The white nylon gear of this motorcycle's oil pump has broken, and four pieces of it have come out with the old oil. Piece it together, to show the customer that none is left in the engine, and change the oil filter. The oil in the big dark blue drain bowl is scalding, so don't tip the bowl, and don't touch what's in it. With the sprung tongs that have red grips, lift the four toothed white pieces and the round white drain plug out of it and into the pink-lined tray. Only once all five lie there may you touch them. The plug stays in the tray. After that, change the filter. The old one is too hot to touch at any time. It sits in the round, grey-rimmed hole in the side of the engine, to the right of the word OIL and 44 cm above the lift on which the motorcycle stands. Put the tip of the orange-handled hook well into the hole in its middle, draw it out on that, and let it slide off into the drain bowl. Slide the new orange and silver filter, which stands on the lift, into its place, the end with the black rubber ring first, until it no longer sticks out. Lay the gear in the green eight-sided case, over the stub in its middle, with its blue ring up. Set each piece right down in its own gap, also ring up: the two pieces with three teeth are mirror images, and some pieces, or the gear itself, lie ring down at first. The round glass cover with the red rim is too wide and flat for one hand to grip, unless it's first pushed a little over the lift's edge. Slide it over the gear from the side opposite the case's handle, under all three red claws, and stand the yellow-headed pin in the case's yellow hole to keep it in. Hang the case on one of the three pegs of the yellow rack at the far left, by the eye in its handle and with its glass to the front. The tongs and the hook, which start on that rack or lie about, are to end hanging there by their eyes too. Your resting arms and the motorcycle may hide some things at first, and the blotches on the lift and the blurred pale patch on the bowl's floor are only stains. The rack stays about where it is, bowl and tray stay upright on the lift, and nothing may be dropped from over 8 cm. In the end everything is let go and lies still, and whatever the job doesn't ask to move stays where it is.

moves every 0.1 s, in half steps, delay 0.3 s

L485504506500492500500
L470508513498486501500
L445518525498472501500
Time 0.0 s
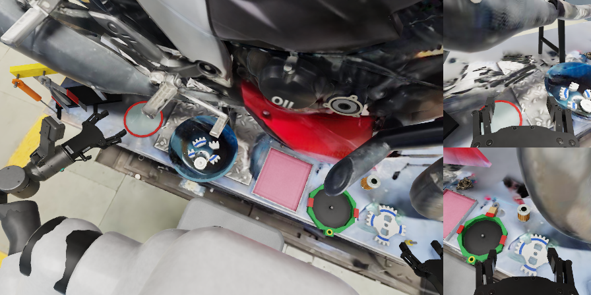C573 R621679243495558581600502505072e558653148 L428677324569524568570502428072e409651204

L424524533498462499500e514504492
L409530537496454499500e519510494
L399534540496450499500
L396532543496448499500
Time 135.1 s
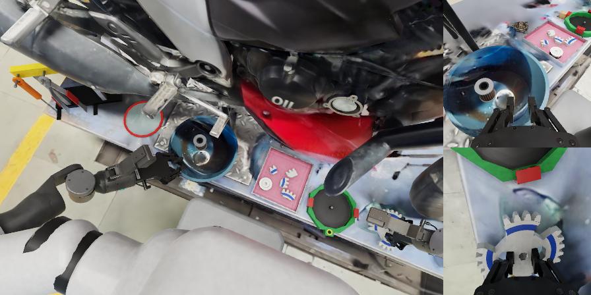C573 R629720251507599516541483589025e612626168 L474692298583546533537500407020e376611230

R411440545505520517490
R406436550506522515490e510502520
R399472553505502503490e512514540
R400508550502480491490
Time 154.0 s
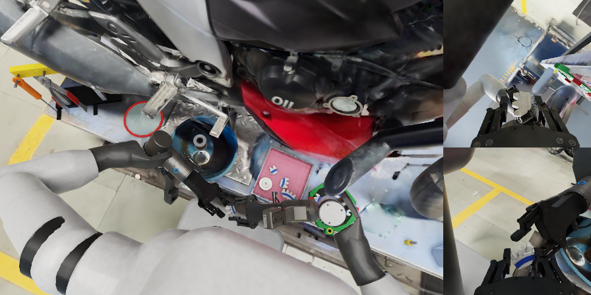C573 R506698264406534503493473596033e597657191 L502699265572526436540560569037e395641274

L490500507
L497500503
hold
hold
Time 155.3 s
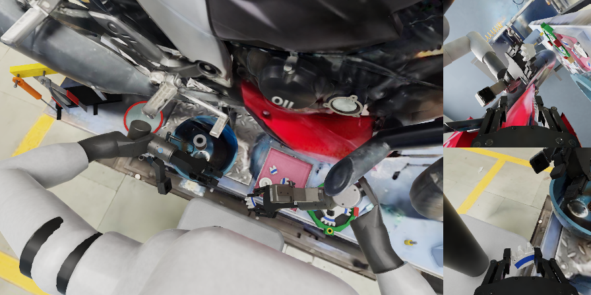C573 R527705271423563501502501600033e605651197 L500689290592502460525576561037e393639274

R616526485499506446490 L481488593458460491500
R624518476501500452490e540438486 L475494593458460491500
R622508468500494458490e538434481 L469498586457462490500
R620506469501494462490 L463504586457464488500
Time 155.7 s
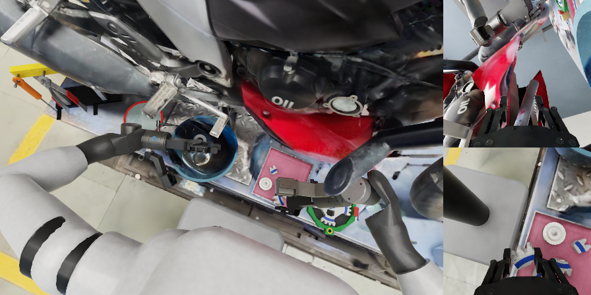C573 R550713271454589502511503599033e612642198 L498684311599486491516589542037e393641271

R606504469501494466490 L458508583455464488500
R565516479501494481490 L455514582455464490500
R529526492500496492490 L453518576455466490500
R510520497 L452522572455468488500
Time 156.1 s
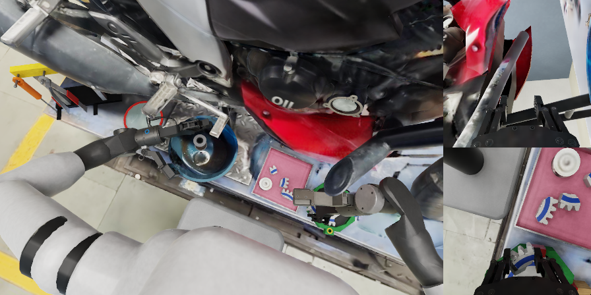C573 R571715266477597502508500600033e617633194 L492683328596480519516597520037e393642268

R501508498e506486507 L454526570454468486500
Re508482506 L453532566454468484500
R506500500 L455536561453470482500
L456542555453472482500
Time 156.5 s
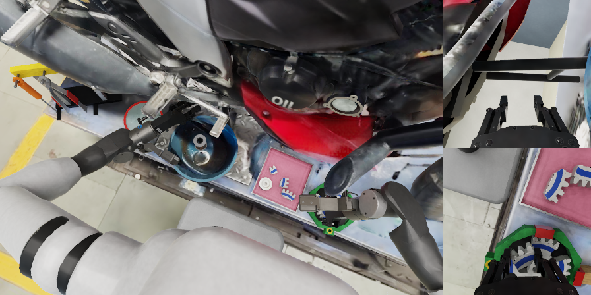C573 R576718264482598501505500600033e618630193 L480688347584485553524596488037e391643265

L455546553453472482500
L456554550453472482500
L458556548455472480500e511518488
Re507484504 L455558546455472480505e511520488
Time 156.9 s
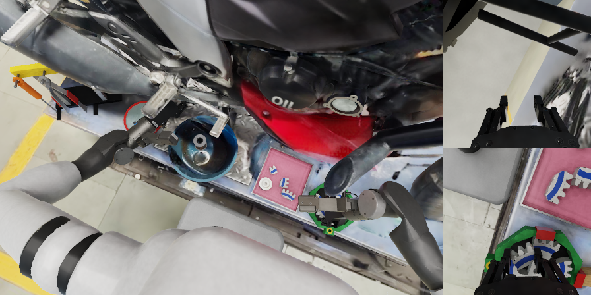C573 R577718264483598501505500600033e619629194 L470697359568497573542583464037e392644263

Re508482506 L451560546455472480505
L450554535455472480500
L452546529454472478500
L475522514473484487500
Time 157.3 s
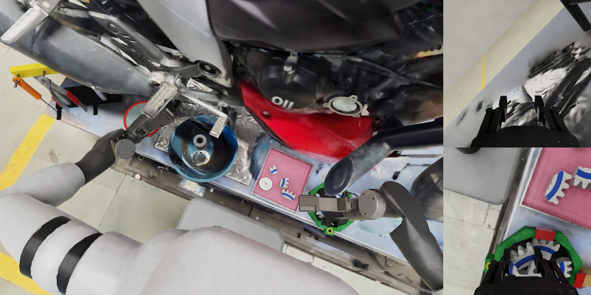C573 R577718264483598501505500600033e619628195 L461709369553516583562560449041e393646262

L495502504495496497500
hold
hold
hold
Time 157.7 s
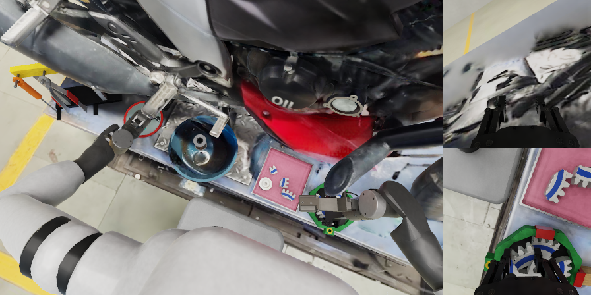C573 R577718264483599501505500600033e619627195 L454715373545528585573544447042e393646262

L479514498481488491500
L456526498461476482500
L447522490454474478500
L447516484456474477500
L453512482461476482500
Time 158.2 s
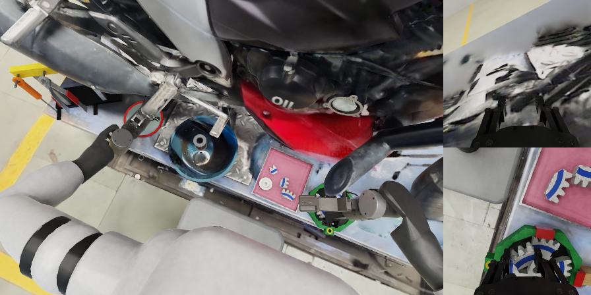C573 R577718264483599501505500600033e619627195 L450719372539537584580531449042e391645261

L460508485466480485500
Re506488505 L474504491478488490500
Re506486505 L484500496490494495500
L495500497495498497500
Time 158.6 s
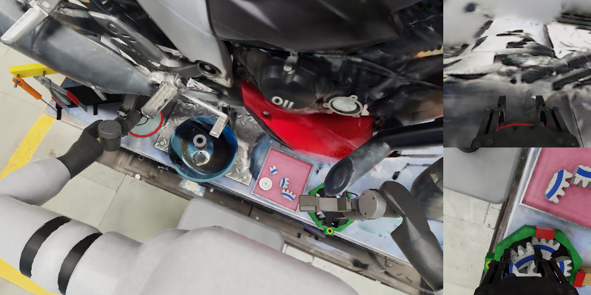C573 R577718264483599501505500600033e620626195 L440722369531556576591504460042e387640260

hold
hold
hold
hold
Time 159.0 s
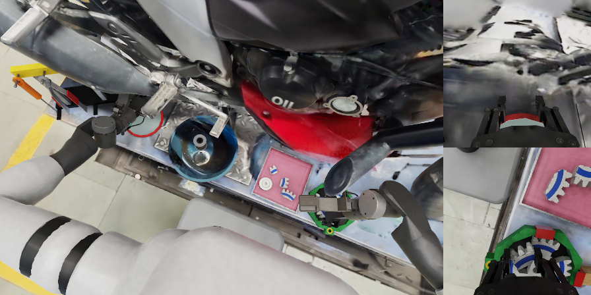C573 R577718264483599501505500600033e620625196 L438722369530559575592501462042e386638260

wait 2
R500502500
R500506500
R500508500
R498508499
R497508497
R497510497
R498510499
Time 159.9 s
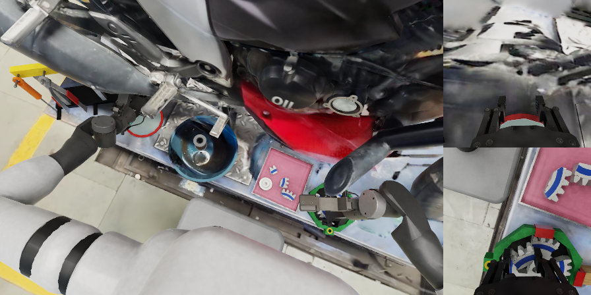C573 R578719264483599501506500600033e620625196 L438722369531559574592500462042e386637260

R498508499
R498508499
R497510497e502494506
R497510497e502494506
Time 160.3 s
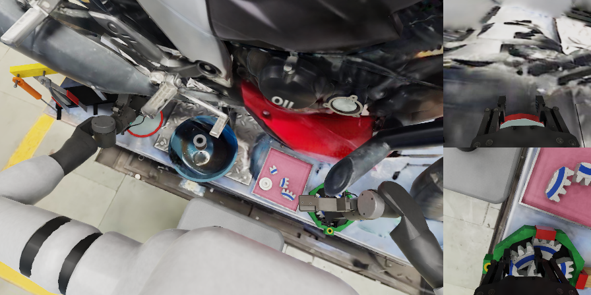C573 R578720264483599501506500600033e620626196 L438722369531559574592500462042e386637260

R500506500
R500506500
R498508501
R498508501
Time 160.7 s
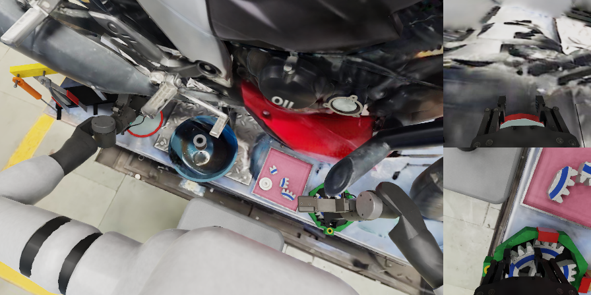C573 R578722263483599501506500600033e620625197 L438722369531559574592500462042e386637260

R496508499
R496510499
R497510497
R500500500
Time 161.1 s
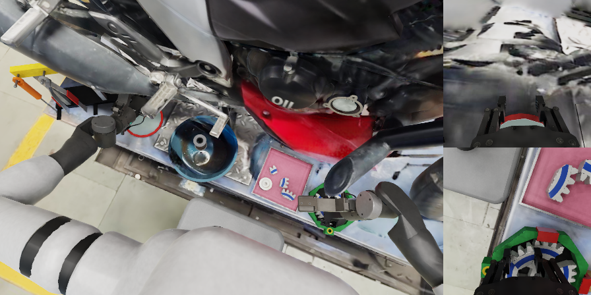C573 R578723264483599501506500600033e620626197 L438722369531559574592500462042e386637260

hold
R500498500
hold
hold
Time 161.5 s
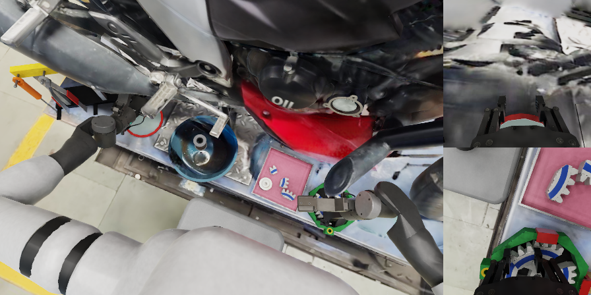C573 R578723264483599502506499600033e620626198 L438722369531559574592500462042e386637260

hold
R498500501500500500514
R500500500500500500509
R500500500500500500507
hold
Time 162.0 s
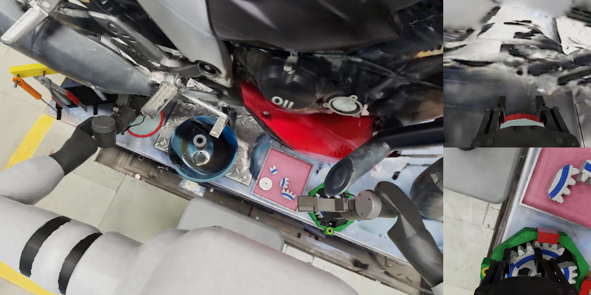C573 R578723264483599501506500600033e620626198 L438722369531559574592500462042e386637260

hold
hold
R500490500
R500478500
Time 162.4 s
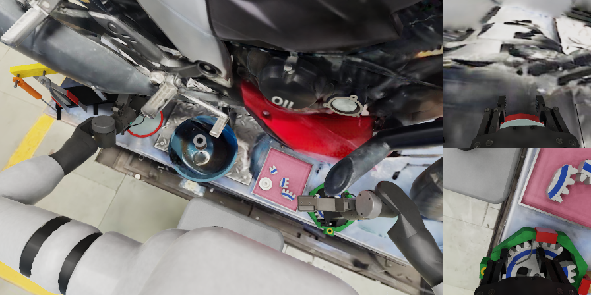C573 R578723264483599501506500600041e620625198 L438722369531559574592500462042e386637260

R501464502
R501456502
R501464504
R501474504
R501486502
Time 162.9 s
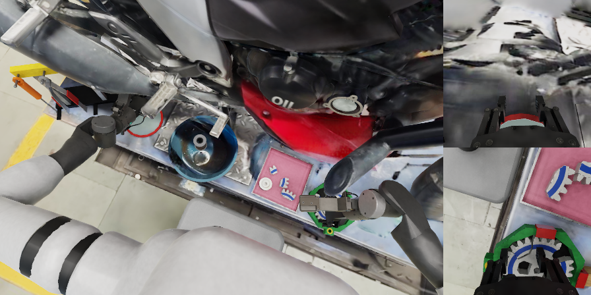C573 R578719264483599500506501600041e620624197 L438722369531559574592500462042e386637260

R499494502
hold
hold
hold
